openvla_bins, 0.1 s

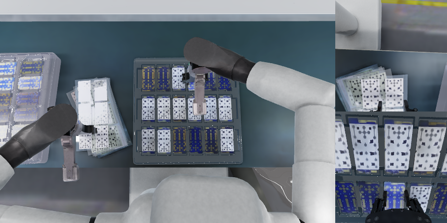R 94 -107 1150, 0 18 98, -100 3 -1, 37. L -282 71 1093, 0 18 98, -100 8 -2, 49. Camera 1137, 0 -18 -98

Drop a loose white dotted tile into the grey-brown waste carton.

128 128 128 128 128 128 127 128 131 128 128 128 128 176
